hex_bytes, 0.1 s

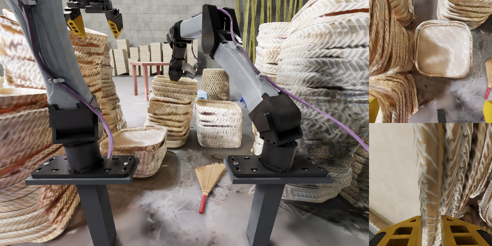R -51 102 866, -17 83 53, -6 53 -84, 13. L -263 -68 577, -1 89 46, 100 1 0, 93. Camera 485, 0 37 93, 100 -1 0

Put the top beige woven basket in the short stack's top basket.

8068077FC800800800FFF800800800800800800000
